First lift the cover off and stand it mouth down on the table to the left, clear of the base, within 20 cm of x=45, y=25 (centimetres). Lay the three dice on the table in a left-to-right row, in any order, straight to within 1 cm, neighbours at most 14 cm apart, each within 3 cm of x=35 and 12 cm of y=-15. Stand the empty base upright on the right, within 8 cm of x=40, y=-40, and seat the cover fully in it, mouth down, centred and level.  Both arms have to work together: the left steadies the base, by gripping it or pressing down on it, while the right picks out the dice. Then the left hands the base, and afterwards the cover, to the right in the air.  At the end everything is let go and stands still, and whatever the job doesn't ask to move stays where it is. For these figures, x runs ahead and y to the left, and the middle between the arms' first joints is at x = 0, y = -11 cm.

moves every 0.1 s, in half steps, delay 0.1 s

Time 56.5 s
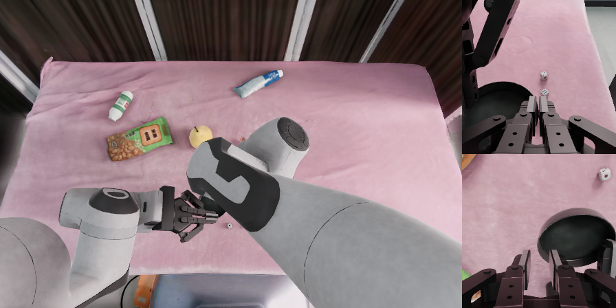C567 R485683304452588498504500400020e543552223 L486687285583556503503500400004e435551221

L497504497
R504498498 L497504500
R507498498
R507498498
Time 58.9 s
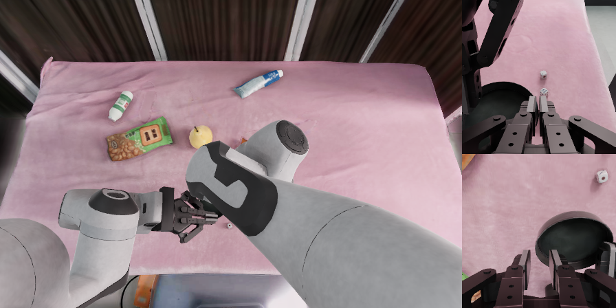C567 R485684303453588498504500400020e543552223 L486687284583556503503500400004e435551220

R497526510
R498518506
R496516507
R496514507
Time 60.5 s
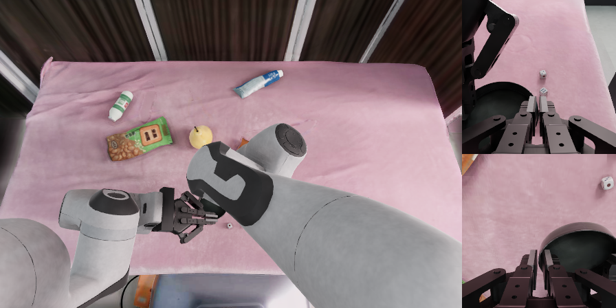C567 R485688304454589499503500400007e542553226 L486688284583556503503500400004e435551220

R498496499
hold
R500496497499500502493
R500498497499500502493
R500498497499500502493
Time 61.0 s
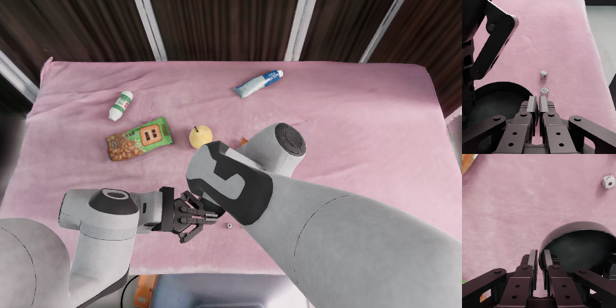C567 R485688304453588499503500400006e542553226 L486688284583556503503500400004e435551221

hold
hold
hold
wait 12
L500500500500500500517
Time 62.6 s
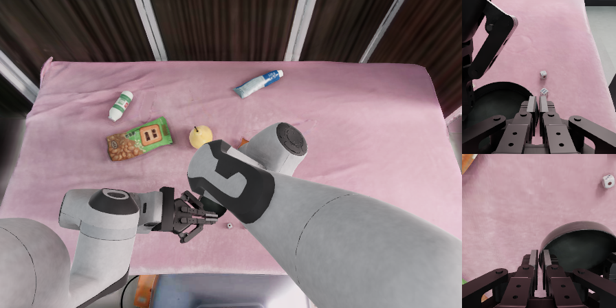C567 R485688304453588498503500400004e542553226 L486688284583556503503500400004e435551221

L500500500500500500517
L500500500500500500517
R502498504 L498502499500500500508
R507498511 L498502496
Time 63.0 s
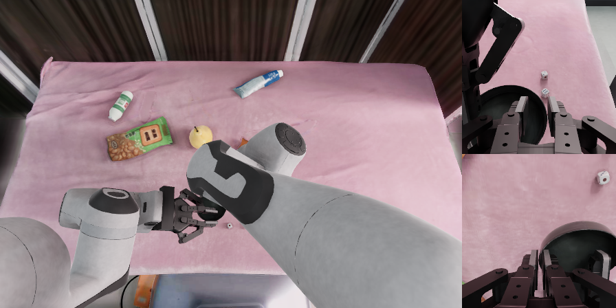C567 R484688303452588496504498400004e542553226 L486687285583556503503500400021e435551221

R508498512
R508498512
R508498509
R505498507
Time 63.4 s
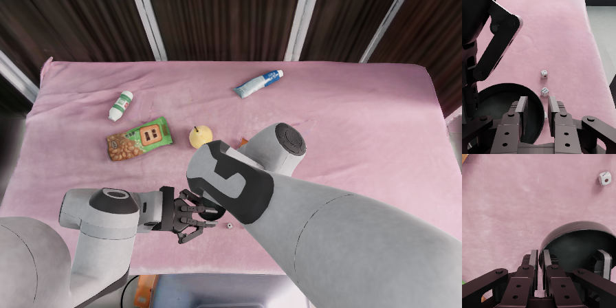C567 R485688303453588498504499400004e542553226 L486688285583556503504500400021e436552221

R505498504
hold
L501482493
L500466490
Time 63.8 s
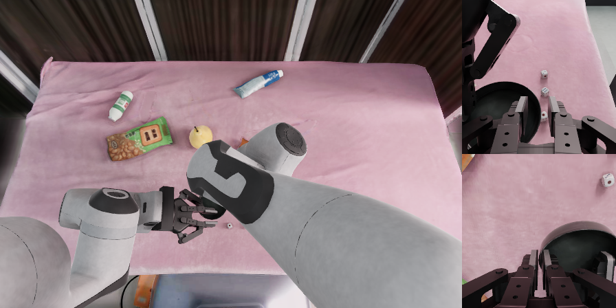C567 R485688304453588498503500400004e542553226 L486688285583556503503500400021e435551221

L476446491
L454426493
R527502499 L411430492497500500508
R554506497 L377440490496500499508
R605514495 L351466487496500499518
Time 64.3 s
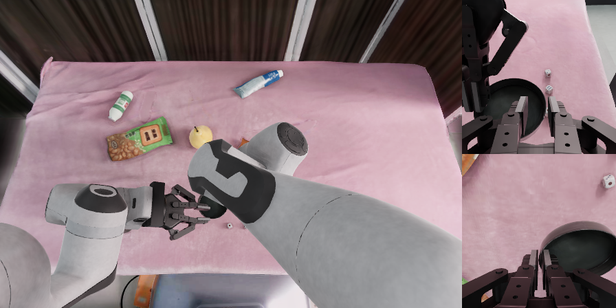C567 R486687305453588499503500400004e543553226 L479683287583556503503502400024e432550217

R643518490 L338490484496500499511
R668520484 L338506484494502501521
R674518482 L340516488496504502512
R673518481 L340526496496506502521
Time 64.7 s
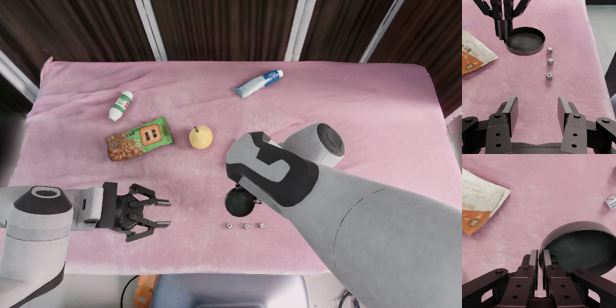C567 R507691306453588500502501400004e547552226 L455681286583556506506501400044e426550216

R669518480 L339534501496508502511
R669520480497494497496 L337540501495508503520
R667522482497494497496 L335542502493508502511
R654534481497494497496 L337544501493510502520
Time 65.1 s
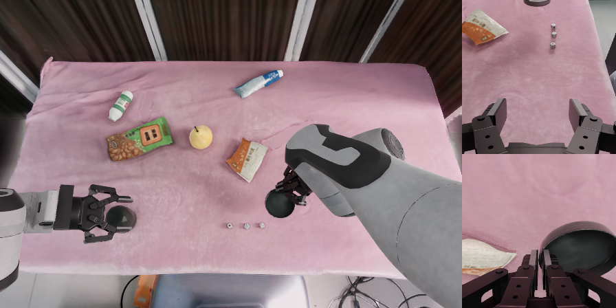C567 R534693305452588501500502400004e554552226 L431684287582556508507503400064e420553223

R642550484496494499496 L339544501493510502511
R608570485494492498496 L378560498492510501515
R580586490491492498496 L416576496492510501506
R544582497491490498496 L472584493492512501505
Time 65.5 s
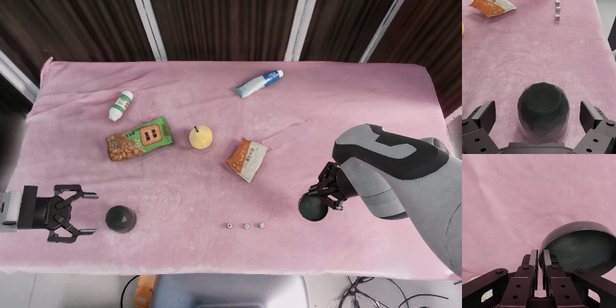C567 R557698303453588503499503400004e560554229 L407692288581557508508503400084e413561235

R519572502491490498496 L512584492493512499500
R506558505494492498496 L523556498494508498500
R502544507496494499496 L516532505
R501534508 L502512507
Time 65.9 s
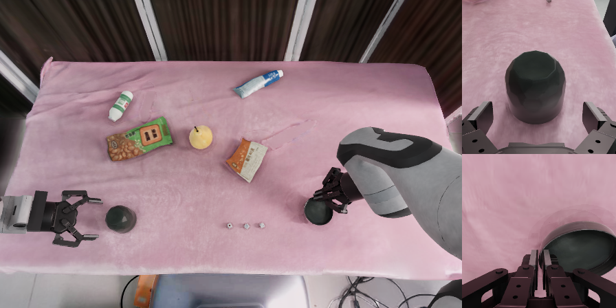C567 R559705302453588500502501400004e561557235 L409702286582557502503500400084e411567243

R499528507 L495500509
R499524507 L494496508
R499522507 L495496506
R499522507 L496498505
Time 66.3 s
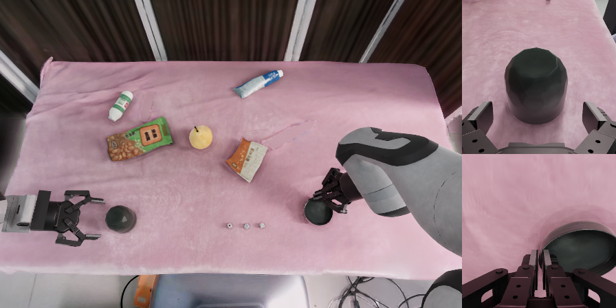C567 R560706302453588499502500400004e562558237 L408702287582557502503500400084e411568244

R499522507
R499522504
R500518503
R500510503 L503496500
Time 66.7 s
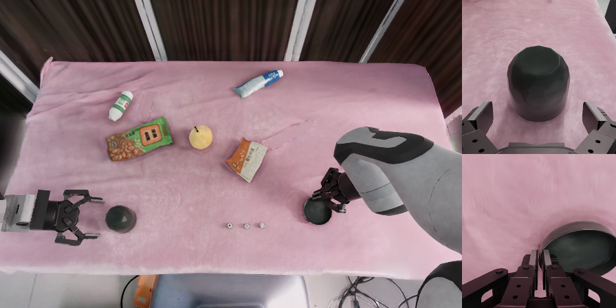C567 R559708303453588498503500400004e562559238 L408703288582557503503500400084e411568244

L501496498
L501496498
L500496500
L500496500
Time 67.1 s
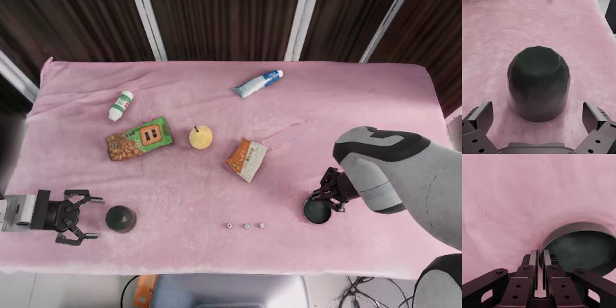C567 R559708304453588498503500400004e562559239 L408703288582557503503500400084e411568244

L500496500
L501496498
L501496498
hold
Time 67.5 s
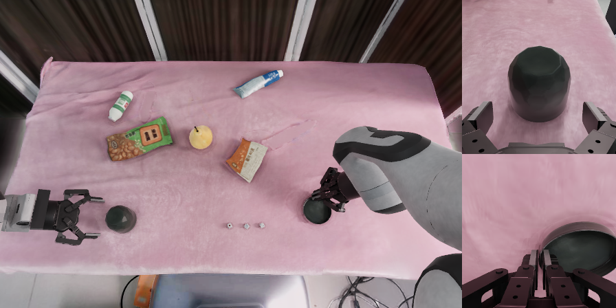C567 R559708304453588498503500400004e562559239 L408703288582557503504500400084e411568244

hold
hold
L501500496
L501500496
L501500496
L501500496
L501500496
L501500496
L501500496
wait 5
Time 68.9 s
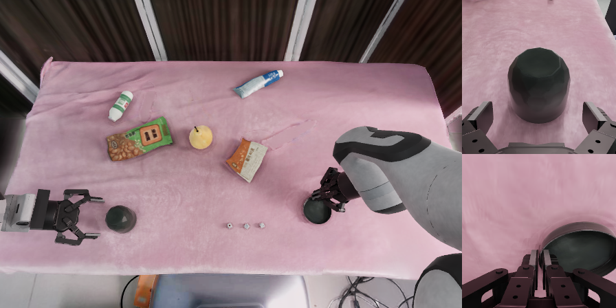C567 R559708303453588498503500400004e562559239 L408702288582557503504500400084e411567244

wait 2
R500500497500500500517 L512512502
R500500497500500500517 L523522503
R498484493500500500517 L533530504
R498466493 L538534508
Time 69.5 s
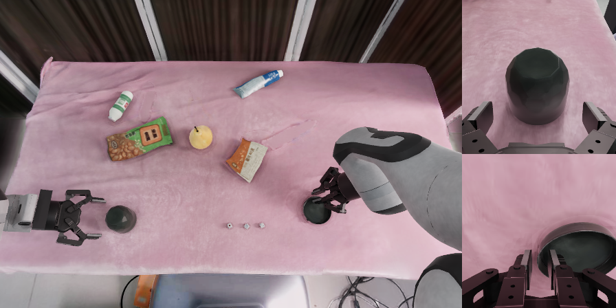C567 R559709303453588498503499400019e562559239 L410703287582557502503499400084e411567244

R493436499501500498522 L538536510
R487406500501500498522 L534538515
R483386502500500500537 L530536517503494500500
R480376499500500500524 L526536516504494498500
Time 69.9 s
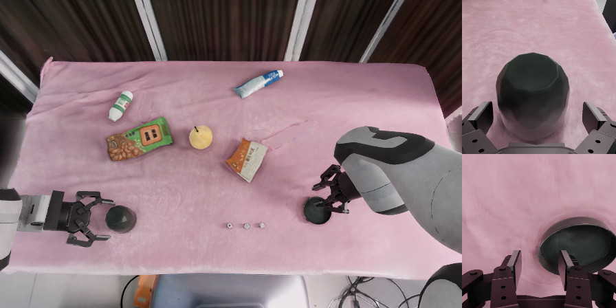C567 R559703304453588499503500400043e562557235 L416706287581558500501498400084e412568245

R485400496500500500517 L519532515503494497500
R490432490498500499506 L514530514503496497500
R494460485 L510524510
R497476485 L508520509504496498500
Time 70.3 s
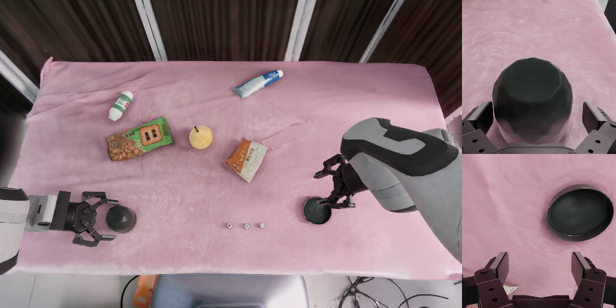C567 R557693305452588501503503400060e561553227 L418707286582558500501498400084e413568245

R497482487494500498500 L507518511504494498500
R499480492 L504518511504494498500
R497478495 L504518514504494498500
R496480499 L504516514504496498500
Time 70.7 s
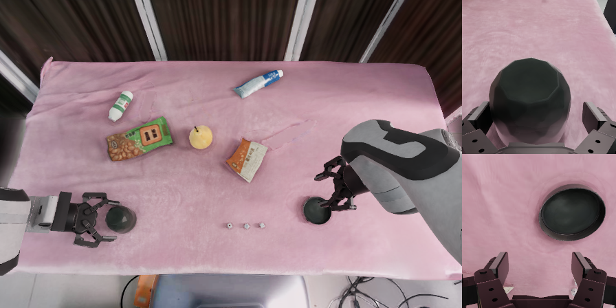C567 R558693303453588498503500400060e560552226 L418707286582558500501498400084e413568245

R494484501 L504516514504496498470
R497492500 L504516514504496498470
L503518513504496498470
R503506497 L501518506503498500484
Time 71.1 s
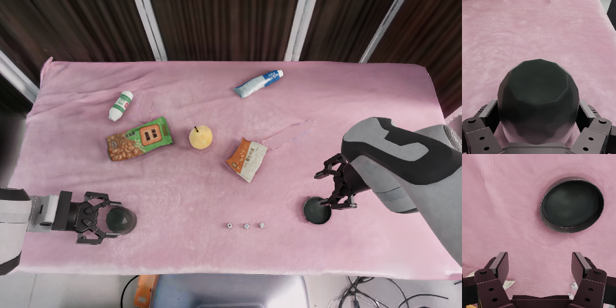C567 R557690303453588499503500400060e560552224 L419707287582557502503499400068e413568245

R503506497 L496518502503500500486
R503506500 L497518500502500501486
R502504501 L497518500502500501486
R502504504 L497518500
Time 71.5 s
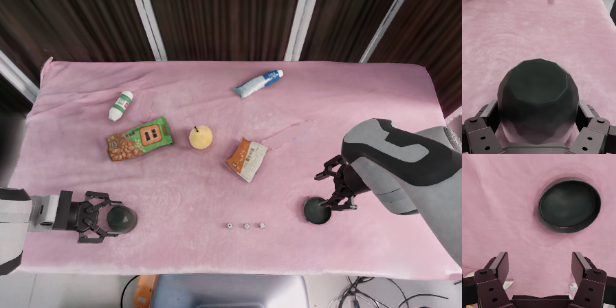C567 R557691303453588498503500400060e560552224 L419707288582557502504499400068e413568245

R502504504 L497518500
R502504504 L497518500
R502502504 L497518500
R502502504 L500504497
R502502504 L501490493
R489496501 L518464497
R476488498 L535438498
R450470495500498497505 L571402504
R426454489501500496505 L598374510
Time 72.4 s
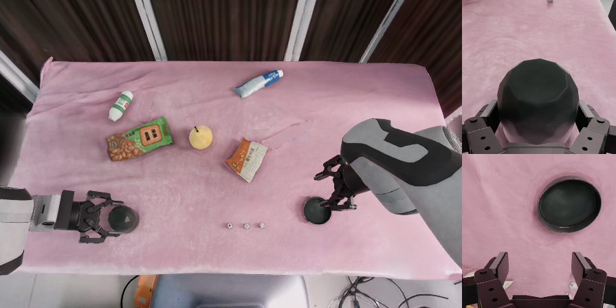C567 R555690303453588498504499400061e559551223 L423704288582557501502499400068e416565242

R406436483501500496509 L630382511
R395426474502502494505 L655402510
R394420468504502495509 L671434505
R397422465504504495505 L675462501
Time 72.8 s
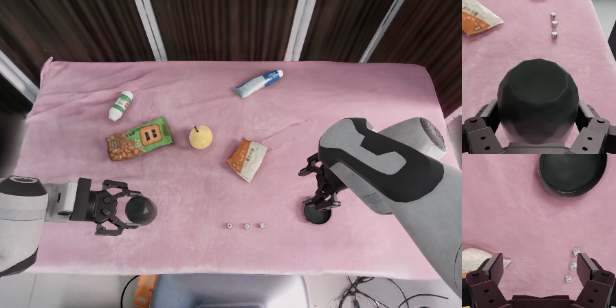C567 R543684302454589497505499400070e557549217 L440691291582557502502500400068e422557232

R400424465502504494509 L671478500
R403428464502504494500 L667484504
R406432467502502494508 L663484509
R406436467502502494500 L662480513
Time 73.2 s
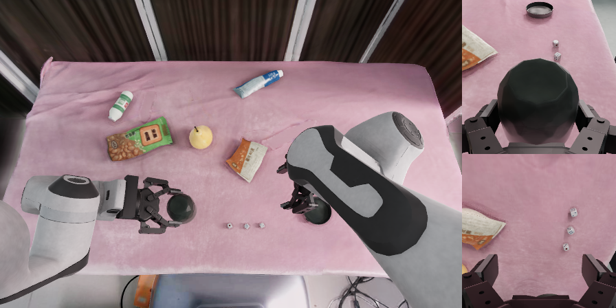C567 R525672299456590498504499400079e553547205 L471690292582557502502500400068e431554227

R416458470501502496506 L662478516
R426480473 L663476519
R448508478 L639476523
R464528484 L616480525
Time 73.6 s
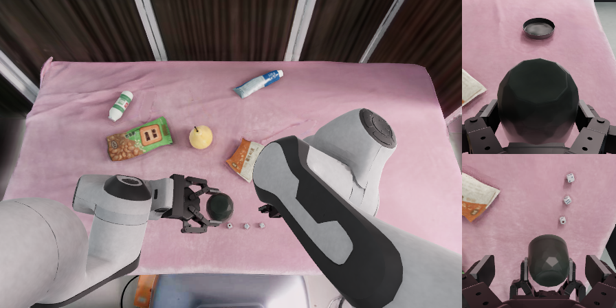C567 R513667296457590498505500400085e552546199 L493689292581558502502500400068e438554226

R479528491 L569486526
R485522496500506500500 L534492525
R487514500500508503500 L509498523
R487508503500506503500 L502500523
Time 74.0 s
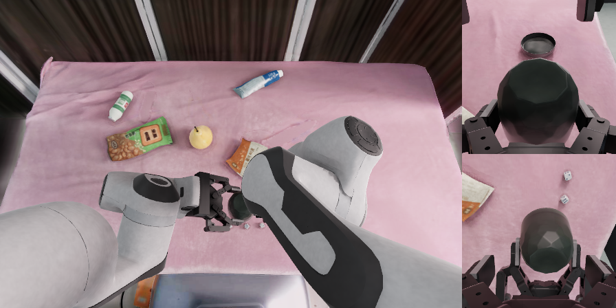C567 R511669295459591498506500400085e552546199 L504687292581558502502500400068e441554225

R486506501499506504500 L502500520
R486506501499506504500 L503500515
R487506500499506504500 L504498508
R490506500 L504498501
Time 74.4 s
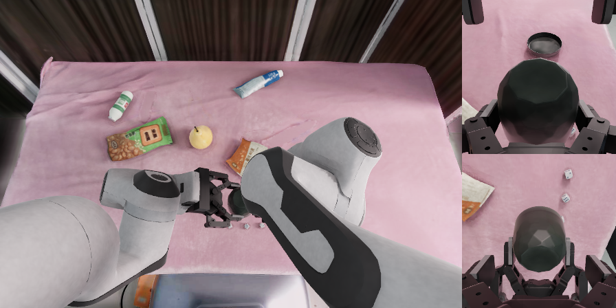C567 R510670295458591498504500400085e551546199 L504687295581558503504500400068e441555227

R496504499 L504496495
L502496494
L502494494
L502494494
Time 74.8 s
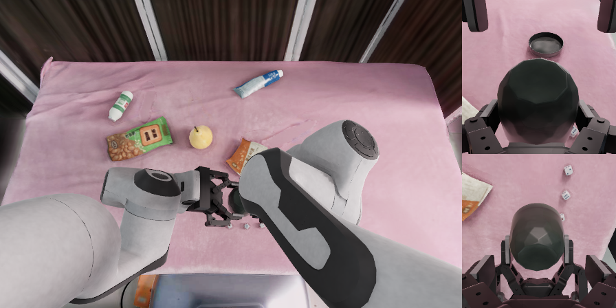C567 R510671295458591498503500400085e551546200 L504688295581558503504500400068e442555227

L501496496
L500496497
L498496496
L497496497
L498496496
L498498496
L498498496
L498498496
L498498496
L500496497
L500496497
L498496499
L498496499
R496514502 L498496499
R489530504 L498496499
R486544504
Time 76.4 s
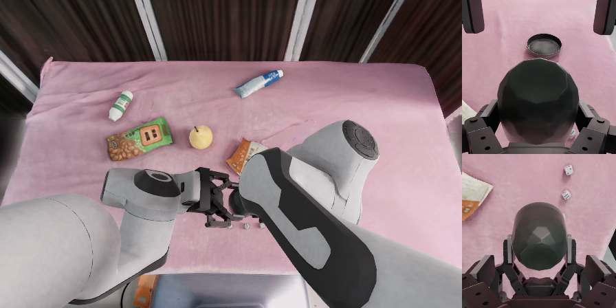C567 R510671295457590499502500400085e551546201 L505687295582557502504499400068e441555227

R482558503
R481564505
R481562505
R482552503
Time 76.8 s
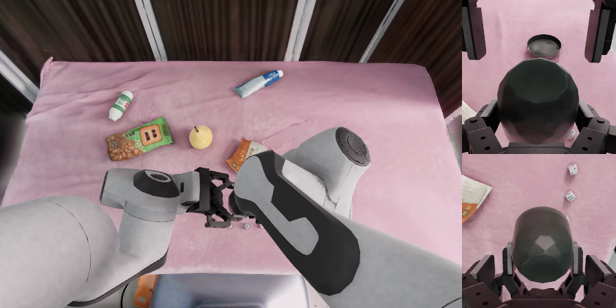C567 R508677295457590500502500400085e550547205 L504687295582557503504499400068e441555227

R483542505
R484530507
R485522509
R488510506
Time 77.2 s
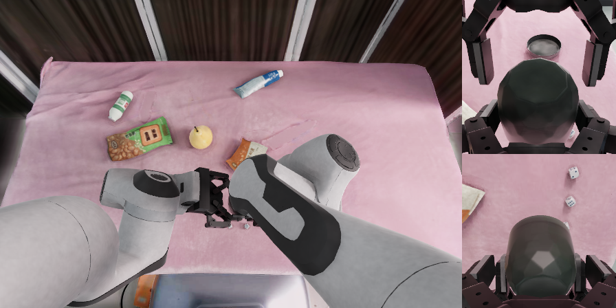C567 R507682295458591499502500400085e549548209 L504687295582557503504499400068e441555227

R490502500
R490500500
R490500500
R492500501
R492500501
R492500501
R492500501
R494500501500498500470
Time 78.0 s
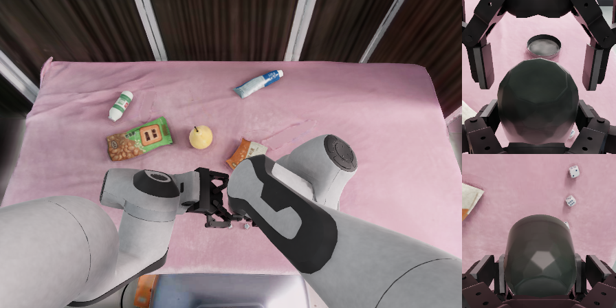C567 R506682295458591499503500400085e549548210 L504687295582557503504499400068e441555227

R496502502500498500470
R499502502500500500472
R500502503500500500488
R502502501500500500488
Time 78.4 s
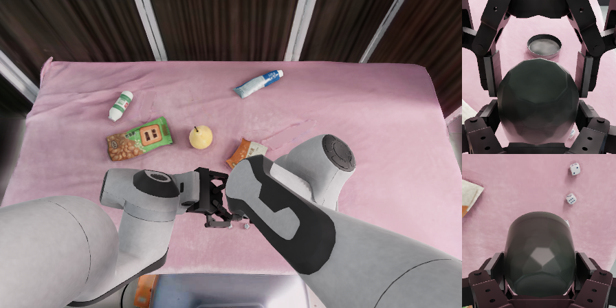C567 R506682295458591499503500400067e549548210 L504687295582558503504499400068e441555227

R502502501500500500488
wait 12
L502500501500502500516
L502500501500502500516
L502500501500502500516
L502500501500502500510
